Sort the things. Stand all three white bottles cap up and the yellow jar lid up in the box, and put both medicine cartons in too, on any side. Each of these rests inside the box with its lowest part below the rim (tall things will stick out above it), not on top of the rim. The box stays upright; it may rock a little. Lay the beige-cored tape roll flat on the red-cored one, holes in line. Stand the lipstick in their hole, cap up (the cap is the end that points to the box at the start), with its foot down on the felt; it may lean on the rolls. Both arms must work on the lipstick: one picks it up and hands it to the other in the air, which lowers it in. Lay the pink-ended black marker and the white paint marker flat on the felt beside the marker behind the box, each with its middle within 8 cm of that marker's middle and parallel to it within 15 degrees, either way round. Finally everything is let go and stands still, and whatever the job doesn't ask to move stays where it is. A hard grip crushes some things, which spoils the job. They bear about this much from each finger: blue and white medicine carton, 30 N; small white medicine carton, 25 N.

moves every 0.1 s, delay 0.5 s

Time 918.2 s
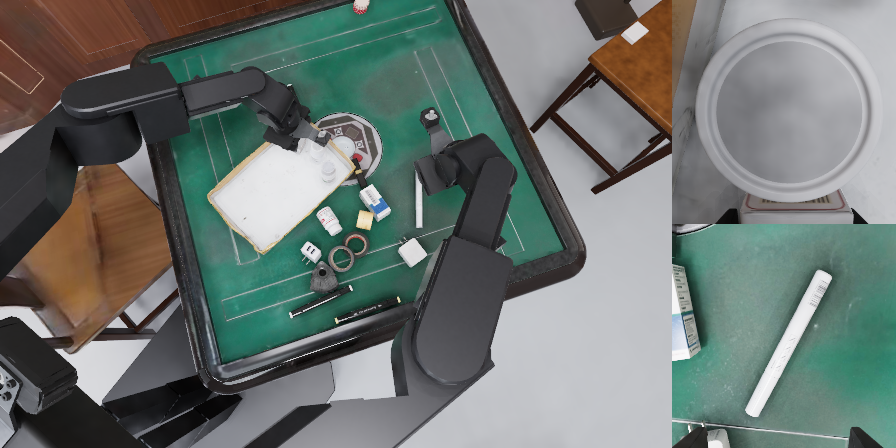C575 R548688328490596525591499542050e533618248 L478719361515599502455509411044e407639338

R463529498499492501500 L498484506502499499500
R463528499499492501500 L497482507
R473519501499494500500e495516504 L495487507
R474518504499494501500e492516508 L494483509501499499500
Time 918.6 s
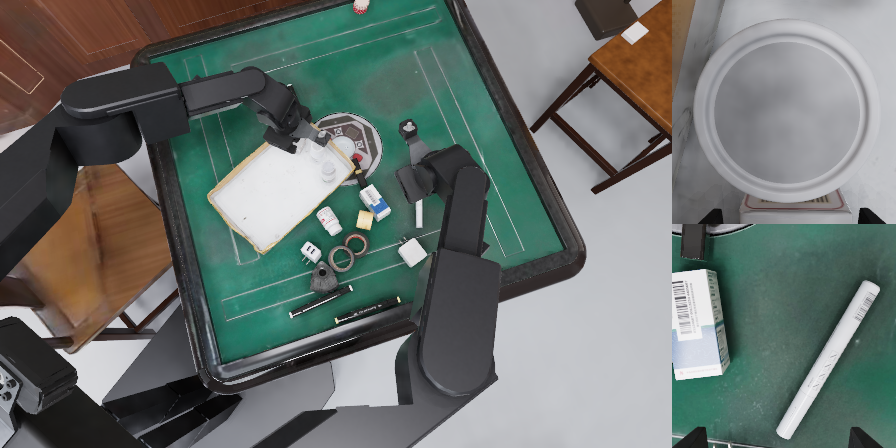C575 R539695327488596524589500546050e535621245 L478719360515599502455509411050e407639338

R477520508501496502500 L495476508
R483516509501497501500 L496472512498497494500
R490512508 L498473514494494490500
R496506506 L495478517492492489500
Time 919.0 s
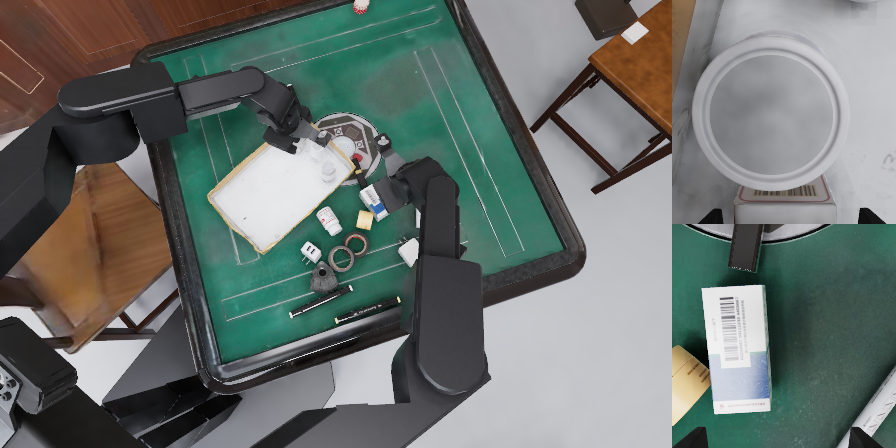C575 R530706324488597521585499552050e534627245 L478717359514599502455508411050e405638339

R496503504 L495482518491492489500
R494502503 L495485519491491489500
R493502503 L493488520491490490500
R494502503 L490492517495493495500
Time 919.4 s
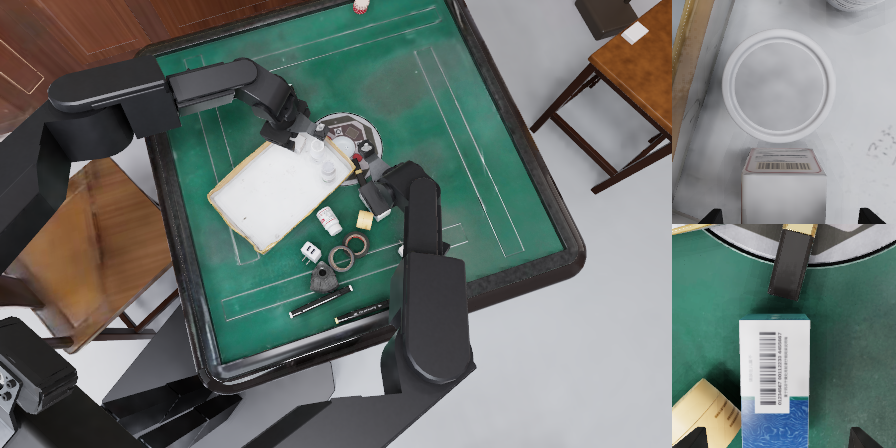C575 R524711326485596522583501555050e532631247 L478712359519598497458506410050e402637340

R493502503 L492493516499495498500
R494502503 L496492511498497498500
R496501502 L497490510498497497500
L498491511499497497500
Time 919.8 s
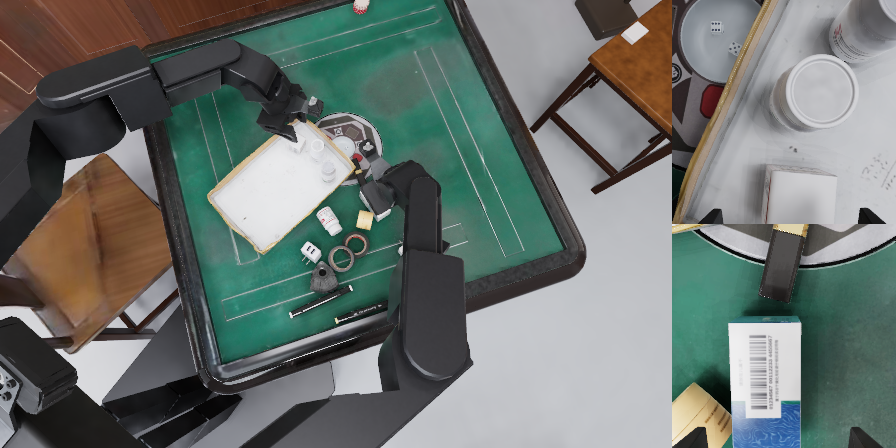C575 R525712327485596522584500555050e531631248 L481705361536592485466498406050e398637341

L500490508499498497500
L499491510499497498500
L498493508
L497495507
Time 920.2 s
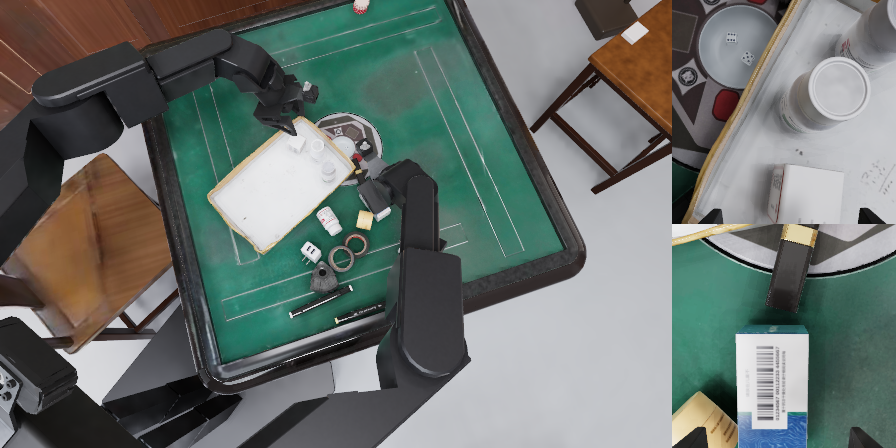C575 R523712327485596522583501556050e531632249 L480702363541589481470494405050e397636341

L498496506
L498496505
L498496505
L498495504
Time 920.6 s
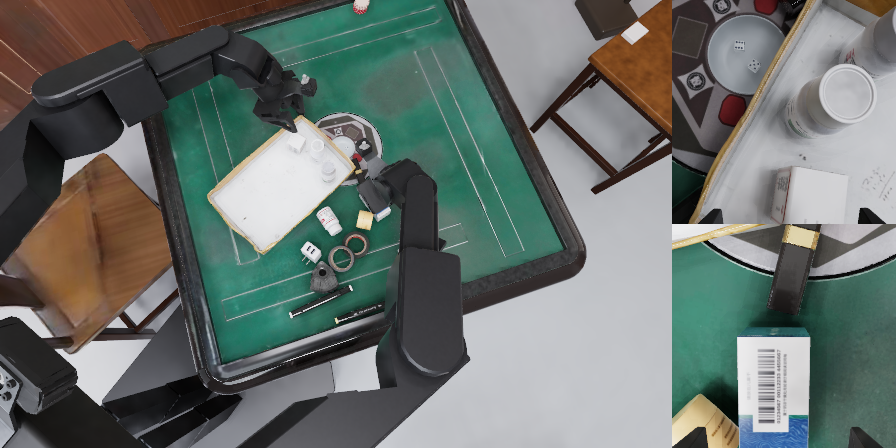C575 R523712328485596522583501556050e531632249 L481701364544587480472492404050e397636341

L499495503
L499496504
L498497504
L498499503
L498500502
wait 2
